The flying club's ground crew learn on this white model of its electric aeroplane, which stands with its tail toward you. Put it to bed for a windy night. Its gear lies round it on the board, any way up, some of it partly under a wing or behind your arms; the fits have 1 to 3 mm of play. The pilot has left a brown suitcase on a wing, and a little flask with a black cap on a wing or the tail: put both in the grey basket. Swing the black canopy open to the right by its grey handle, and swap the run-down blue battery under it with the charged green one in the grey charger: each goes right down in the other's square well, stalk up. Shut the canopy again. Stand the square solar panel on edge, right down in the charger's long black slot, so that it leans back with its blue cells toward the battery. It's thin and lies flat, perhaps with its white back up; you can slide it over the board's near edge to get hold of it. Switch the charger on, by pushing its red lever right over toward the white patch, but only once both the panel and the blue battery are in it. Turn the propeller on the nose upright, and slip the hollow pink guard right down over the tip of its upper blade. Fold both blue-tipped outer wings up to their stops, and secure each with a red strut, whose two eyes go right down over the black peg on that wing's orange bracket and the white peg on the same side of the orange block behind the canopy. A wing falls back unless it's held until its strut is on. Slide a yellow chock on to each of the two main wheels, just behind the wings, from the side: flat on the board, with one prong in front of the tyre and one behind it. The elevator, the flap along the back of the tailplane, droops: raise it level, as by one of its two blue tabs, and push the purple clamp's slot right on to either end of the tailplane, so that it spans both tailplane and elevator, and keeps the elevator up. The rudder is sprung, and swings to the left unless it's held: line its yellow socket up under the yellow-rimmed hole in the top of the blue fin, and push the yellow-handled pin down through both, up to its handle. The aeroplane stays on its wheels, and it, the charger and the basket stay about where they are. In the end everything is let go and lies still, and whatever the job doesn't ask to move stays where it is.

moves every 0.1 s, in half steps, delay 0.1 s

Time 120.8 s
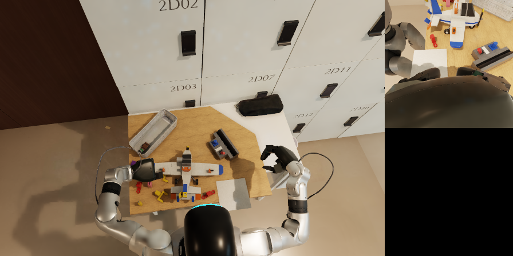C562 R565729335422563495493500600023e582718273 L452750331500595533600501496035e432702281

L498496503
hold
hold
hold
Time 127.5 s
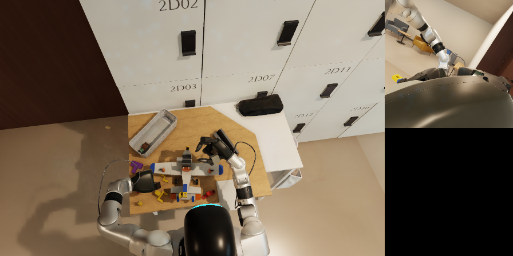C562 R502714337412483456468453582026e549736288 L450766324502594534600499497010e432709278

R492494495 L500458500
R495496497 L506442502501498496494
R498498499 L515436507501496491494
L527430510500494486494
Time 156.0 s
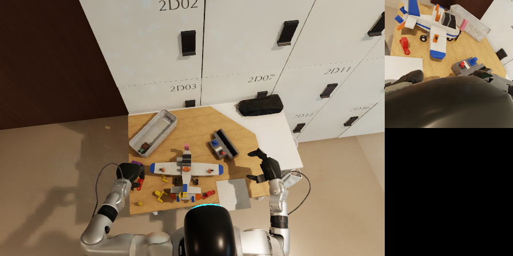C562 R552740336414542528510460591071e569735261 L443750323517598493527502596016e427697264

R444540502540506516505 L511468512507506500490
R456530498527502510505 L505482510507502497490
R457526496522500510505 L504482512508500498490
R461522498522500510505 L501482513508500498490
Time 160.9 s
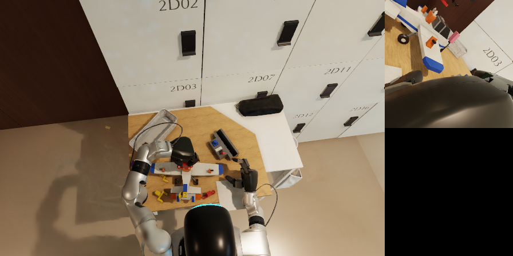C562 R537753337413510548528430566073e555742265 L490732334502598483600499509016e451703300

L519502503500514500490
L518502502500514500490
L513500502502512501490
L509498501502508501490
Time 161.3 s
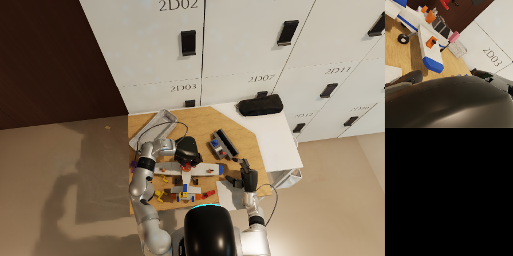C562 R537753337413510548528430566073e555742265 L493733335501598482600499502016e456703302

L504498501
L504496498
L506496499
L506496499
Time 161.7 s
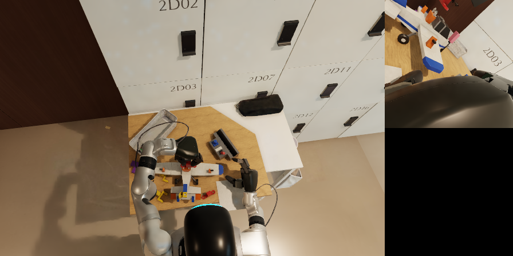C562 R537753337413510548528430566073e555742265 L493733335500598483600500500016e457702303

L506496499
L503496499
L504496498
L503498499
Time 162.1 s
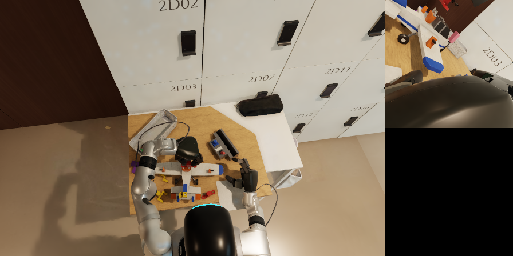C562 R537753337413510548528430566073e555742265 L493733335500599483600500499016e457702303

hold
hold
hold
hold
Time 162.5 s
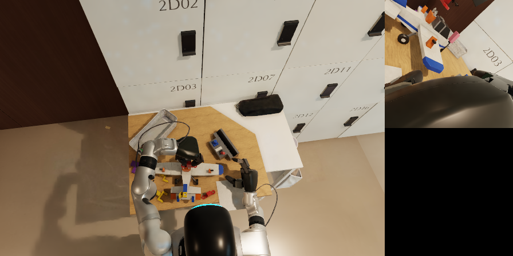C562 R537753337413510548528430566073e555742265 L493733335500599483600500499016e457702303

R482504505
R466508511
R459506516
R462502514
R478482507
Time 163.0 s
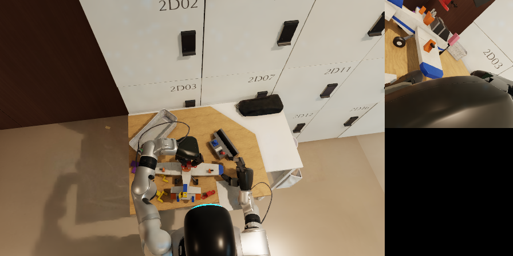C562 R532753339413509549529430565073e553742267 L493733335500599483600500499016e457702303

R488460504
R494448501
R496446502
R490446501 L512506500
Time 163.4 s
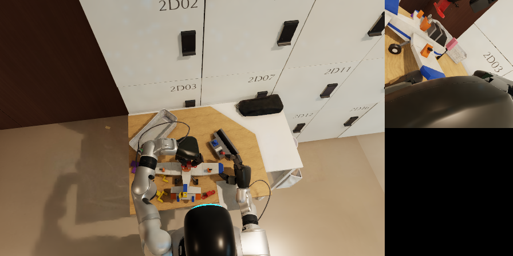C562 R529748339413511547527430566073e551743264 L493733335500599483600500499016e458702303

R486448500 L524514499
R479452499 L532520499
R475456498 L529522500
R479474499 L519516500
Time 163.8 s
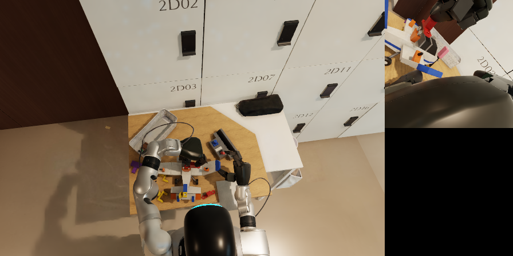C562 R527739340413509549529430565073e548743262 L497735335500599483600500498016e459703303

R479480499 L507508500
R478484497 L500504500
R473480497 L498504499
R481484497 L498504499
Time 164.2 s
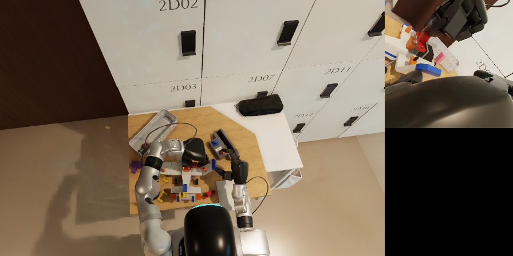C562 R524735340413509549529430565073e546744262 L499736335500599484600500498016e460703304

R488492497e501500498 L498504499e498504499
R488492497
R483492496
R482488498
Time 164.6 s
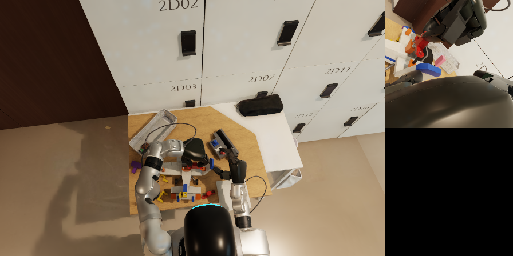C562 R522734340413510548528430566073e545744262 L499736335500599483600500499016e460704303

R485492497e500500500 Le500500500
R487492498
R482490498
R487490498
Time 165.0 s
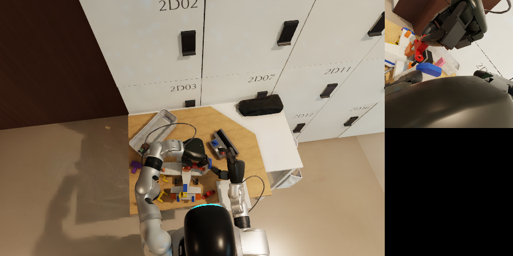C562 R520733340413510549528430566073e545744262 L499736335500599483600500499016e460704303

R489492498
R494494498
R494494498
R494496498
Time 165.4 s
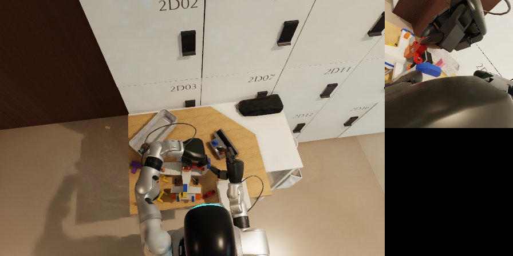C562 R519732340413510549529430566074e544744262 L499736335500599483600500499016e460704303

R494496498
R494496498
R496496499
R497496498
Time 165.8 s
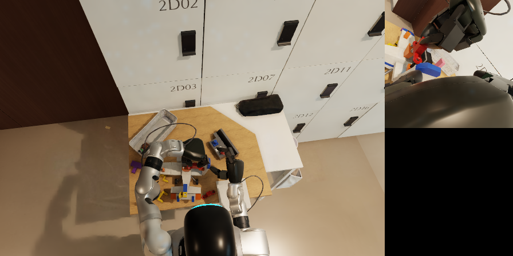C562 R519732340413511549529430566074e544744262 L499736335500599483600500499016e460704303

R497496498
R497498498
R497498498
hold
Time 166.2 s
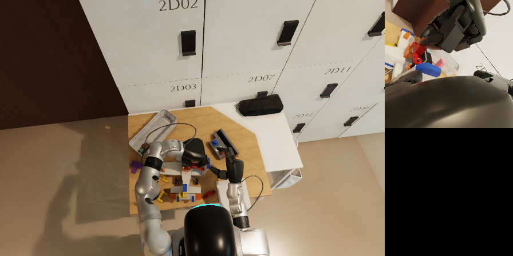C562 R519732340413510549529430566074e544744262 L499736335500599483600500499016e460704303

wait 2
L501502498
L501504498
L499510497
L498514499
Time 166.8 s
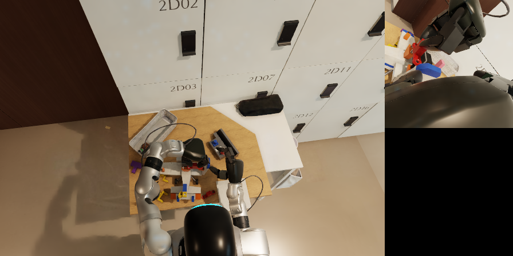C562 R518732340413510549528430565074e544744262 L499737335501599483600499499016e460704303

L498512499
L500514500
L500516500
L500518500
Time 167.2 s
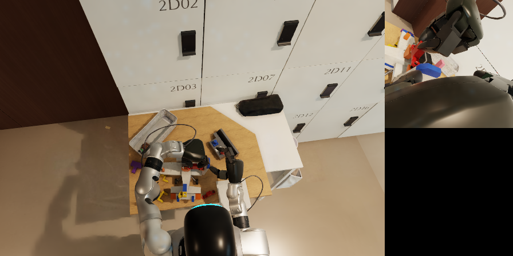C562 R518732340413510549528430565074e544744262 L499738335501599483600499499016e460705303

L498520499
L501520498
L501518498
L501512498
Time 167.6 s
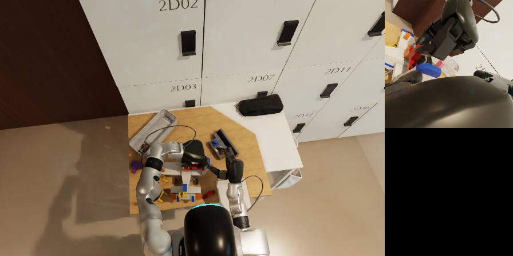C562 R518732340413510549528430565074e544744262 L499741335500599483600499500016e461705303

L502506497
L502504497
L502504497
L502504497
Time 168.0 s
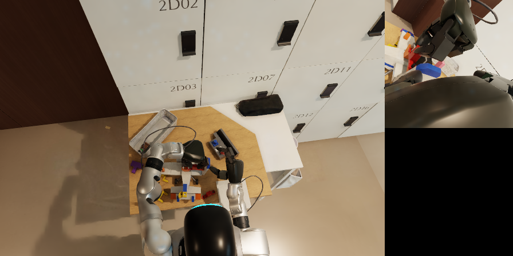C562 R519732340413510549529430565074e544744262 L499741335501599484600499499016e461705303

L502504497
L501504498
hold
hold
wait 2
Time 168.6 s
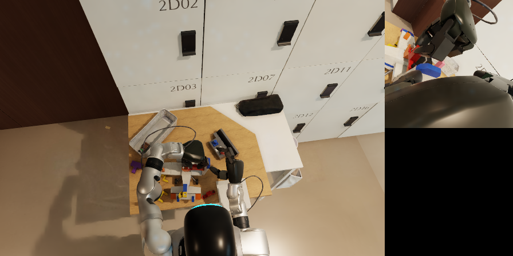C562 R519732340413510549529430565074e544744262 L499742335501599483600499499016e461705303

L501504498499500502521
L501504498499500502521
L500502500499500502516
L499498502500500500510
L496496502500500500508
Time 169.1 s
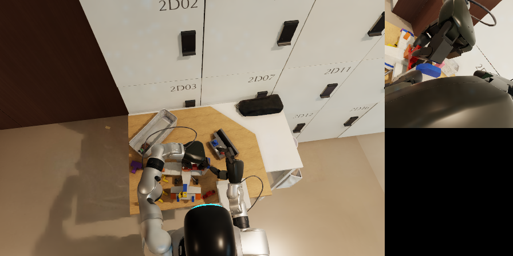C562 R519732340413510549529430565074e544744262 L499743335500598482600500499024e462706303

L499496502501500498506
L499496502503500499505
L501496503501500498505
L499498502500498500505
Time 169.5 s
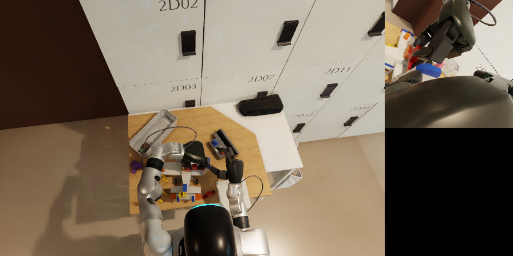C562 R519732340413510549529430565074e544744262 L499742335500598483600499499026e462705303

R515488495 L498478503500498500505
R531476489 L499452504
R539472480507494490500 L487446501497488493500
R544478476514490483500 L473452497492476487500
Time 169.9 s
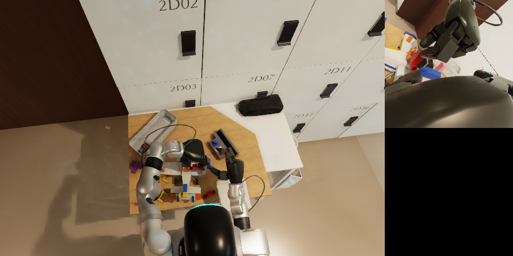C562 R519729338412511545525429566074e546744261 L498738336499599483600501500027e460705303

R531502477517484473464 L458470492488466482500
R520516480521482471464 L460482488486464481500
R514528483521482468473 L457488489486462481500
R514530485521482468487 L457488489488460482500
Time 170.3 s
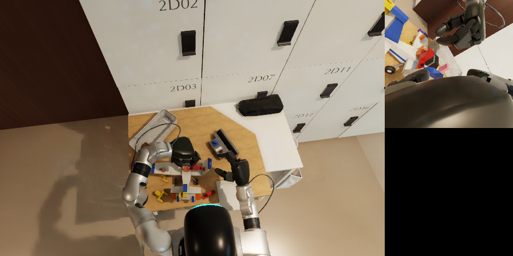C562 R521729333408520535505420559051e554742261 L490734334511597477598494521027e448706297

R513528487523480468495 L456488491489460481500
R513528487523480468500 L455486492489460481500
R513530487523480468500 L457486493489460481500
R513530487522482469500 L452486493489460481500
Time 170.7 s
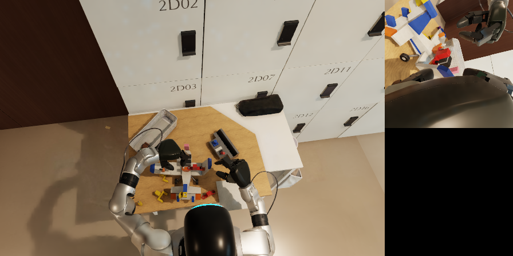C562 R521733329409534524480413546043e561740264 L481734332525593473589489545027e439707289

R515528488523482468500 L452488493489460481500
R514528490522482466500 L451488494489458481500
R514526490522482466500 L451488494489458481500
R514526490523482468500 L449488493488458482500
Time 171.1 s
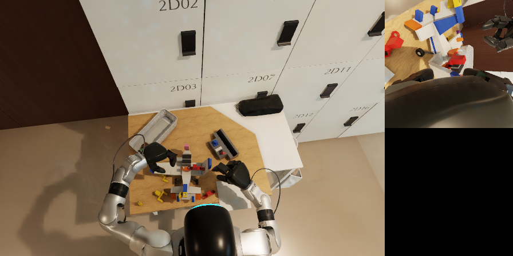C562 R520739325414548515457414529043e565737268 L472733331540588474573486566027e433706281

R515526491523482468500 L449488493488458482500
R515526491523482468500 L447488494489458483500
R514524493525482469500 L447488494489458483500
R514522493525482469500 L447488494489458483500
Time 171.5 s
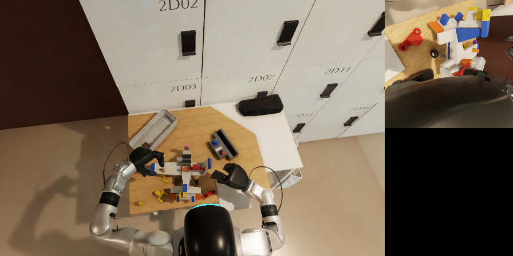C562 R519744321423563509438422508043e568735271 L463732329554581478553487584027e429704273

R515522495525482469500 L447490494489458483500
R513522494525482469500 L445490493489458483500e492486461
R512520493527480470500 L444490495489458483500
R512520493527480470500 L443486496491458485500
